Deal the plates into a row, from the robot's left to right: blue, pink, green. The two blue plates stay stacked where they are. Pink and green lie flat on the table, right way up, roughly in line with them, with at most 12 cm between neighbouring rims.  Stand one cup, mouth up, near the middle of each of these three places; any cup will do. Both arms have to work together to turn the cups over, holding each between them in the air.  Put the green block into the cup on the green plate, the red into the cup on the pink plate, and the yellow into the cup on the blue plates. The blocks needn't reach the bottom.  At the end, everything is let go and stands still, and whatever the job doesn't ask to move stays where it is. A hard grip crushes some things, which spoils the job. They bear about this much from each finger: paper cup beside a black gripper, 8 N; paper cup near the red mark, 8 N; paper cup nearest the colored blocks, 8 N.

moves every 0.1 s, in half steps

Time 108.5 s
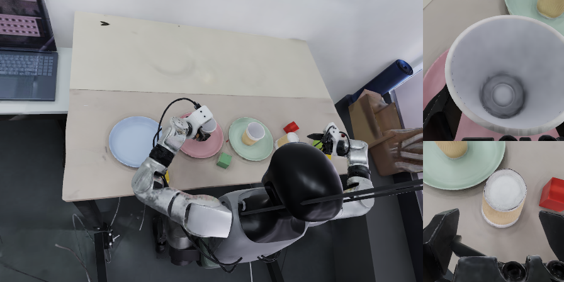C558 R642673359441568543561504579070e651638298 L551684365566560545558497419063e505662304

R513484506505504497500 L488514511504496501500
R511482506505502497500 L488512511504494499500
R513482506506504497500 L488510511504494499500
R513482508506504497500 L488504511504494499500
R511480508506504497500 L488504512504496501500
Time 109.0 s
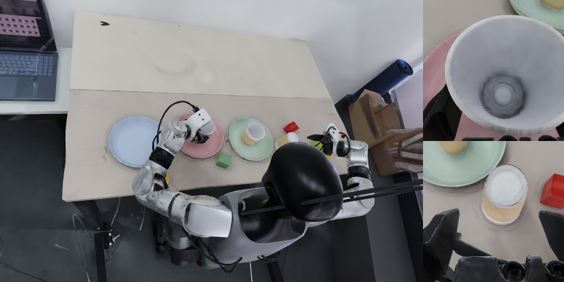C558 R643674359441569542562504579070e651638298 L551688365566560545558497419063e506663303

R511478510506502497500 L488506511504496501500
R511480508506502497500 L488506511504496501500
R511480508506502497500e500482502 L489500509504494499500
R511482508504504499500e500482500 L489498509502494498500
R509482507504504501500 L487498506502494500520
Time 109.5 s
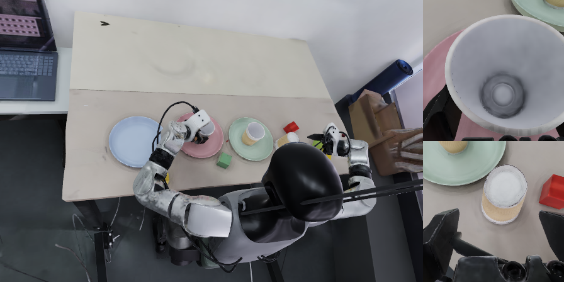C558 R643674359442570542561503579070e651637298 L551690365567559546558498418066e506664303

R509482507506504501500 L489498507502494500520
R509480507506504499500 L489494509502494500513
R509480509506504499500 L489492509
R509478511508504499500 L489492509
R509478509508504499500 L491490509
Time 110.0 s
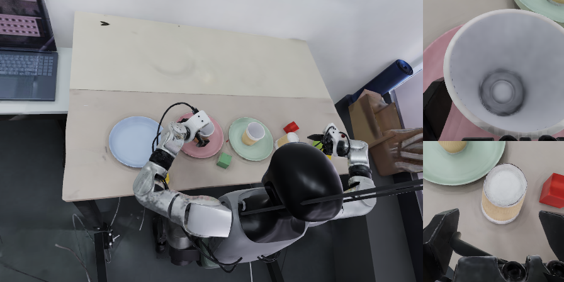C558 R643674359442570542561503579070e651637298 L551691365566560545558497419082e507664302

R509480509506504499500 L491490509
R507476509506502501500 L491490509
R507476511508502501500 L491490509
R509480507506504499500 L489490509
R509480507506504499500 L491490509
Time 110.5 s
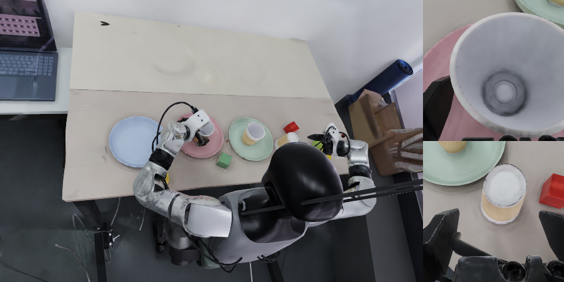C558 R643674359442570542561503579070e651637298 L550690365566559547559498419082e507664302

R509480507506504499500 L493494505
R509476511508502501500 L493496505
R509476511506502501500 L494496503
R509478509506504499500 L495496503
R510486503 L495496505
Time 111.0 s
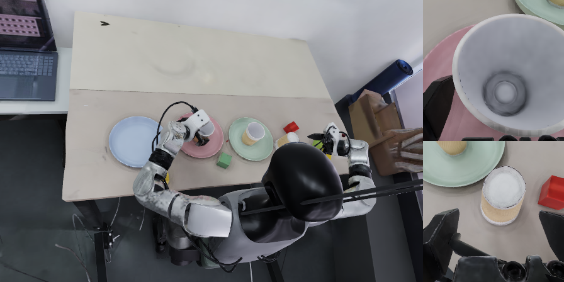C558 R643674359442570542561504579070e651637298 L550690365566559547559498420082e507664302

R509484505504504499500 L494498503
R506476513508504501500 L495496503
R509476511508504501500 L495496503
R509480509506504499500 L494496503
R509480509506504499500 L495496503
R509480507506504501500 L495496503
R509480507506504501500 L494496503
R509480507506504499500 L494498503
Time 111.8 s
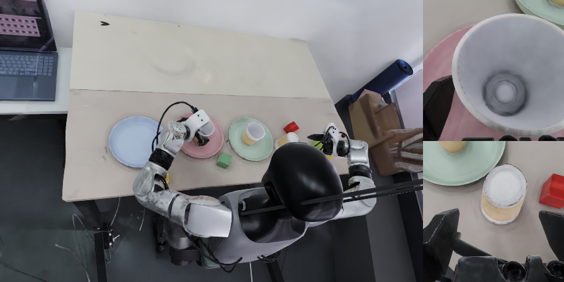C558 R643674359442570542561503579070e651637298 L550690365566559547559498420082e507664302

R509480509506504499500 L493496505
R509478509506504501500 L493496505
R509478511506504501500 L493498505
R509480509506504499500 L495496505
R509482507506504499500 L495496505
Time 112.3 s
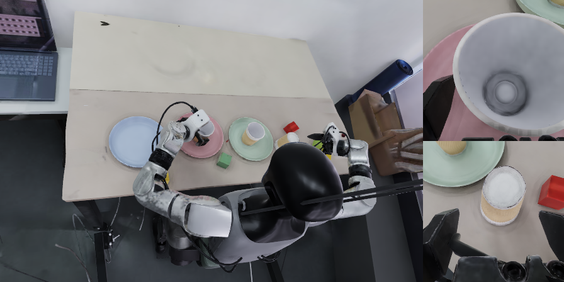C558 R643674359442570542561503579070e651637298 L550690365566559547559498420082e507664302

R509482505506504499500 L495496503
R509478509506504501500 L495496503
R507478509506502501500 L495496503
R509478511506502501500 L495496503
R509482505504504499500 L495496503
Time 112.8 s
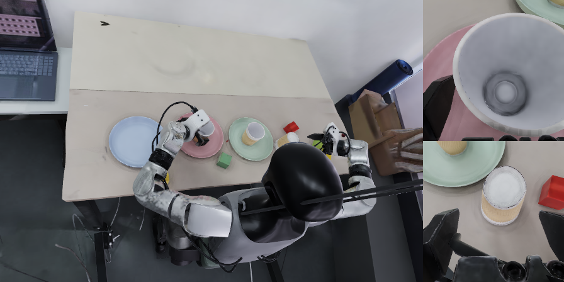C558 R643674359442569542561503579070e651637298 L550690365566559547559498420082e507664302

R509482507506504499500 L495496503
R509484507506504499500 L495496503
R509476511508504499500 L496498501
R509478509508504501500
R509478509506504501500
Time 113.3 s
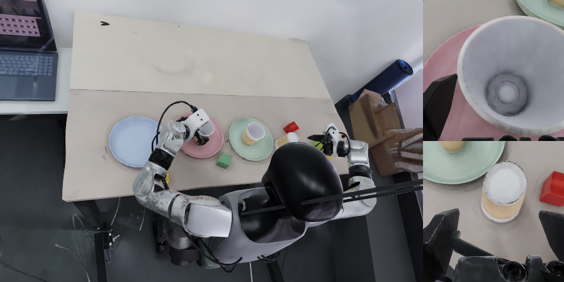C558 R643674359442570542561503579070e651637298 L550689366566559548560498420082e506664302

R507478511508502501500
R495500522506504499500 L482482487
R484526530506504499500 L467466473
R479540533 L461446464501500494500
R482536530 L469436461500504488500
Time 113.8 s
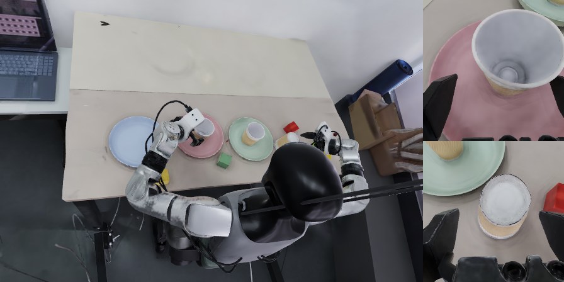C558 R638679363441568544561503579070e650641301 L543684362564559549561499421082e502662298

R486528526 L472434466500502486500
R489522525 L486426470499502476500
R491520523 L500418474499500464500
R500508518 L504436482498500467500
R509500511502504498495 L506434485499500464500
